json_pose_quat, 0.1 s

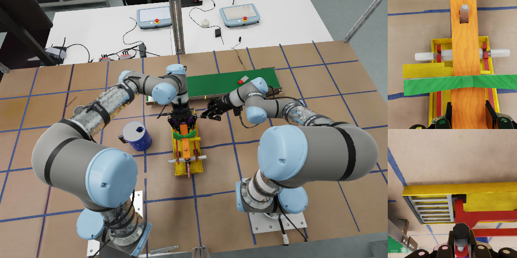R 448 -105 126, 1 72 -69, -100 1 0, 18. L 356 10 147, -51 0 -86, 0 100 0, 39. Camera -36 -11 1019, 42 -3 -91, -11 -99 -2
{"right": {"position": [0.448, -0.105, 0.126], "rotation": [0.279, -0.647, 0.654, 0.277], "gripper": 0.018}, "left": {"position": [0.356, 0.010, 0.147], "rotation": [0.263, 0.000, -0.965, 0.002], "gripper": 0.039}}

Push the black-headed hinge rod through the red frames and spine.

{"right": {"position": [0.448, -0.097, 0.126], "rotation": [0.279, -0.647, 0.653, 0.278], "gripper": 0.000}, "left": {"gripper": 0.000}}
